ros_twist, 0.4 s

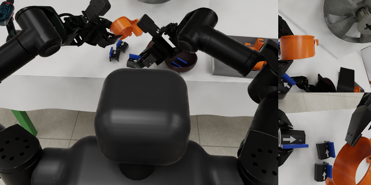R 543 30 36, 20 67 -71, 96 -29 0, 38. L 577 116 153, 71 -55 -45, -71 -56 -43, 47. Camera -216 -22 685, 68 5 -74, 5 -100 -2

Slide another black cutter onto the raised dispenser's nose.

right_twist: {linear: {x: 0.016, y: -0.048, z: 0.114}, angular: {x: 0.28, y: 0.07, z: -0.21}}
right_gripper: {position: 0.000}
left_twist: {linear: {x: -0.003, y: -0.006, z: 0.001}, angular: {x: 0.00, y: 0.00, z: 0.00}}
left_gripper: {position: 0.003}
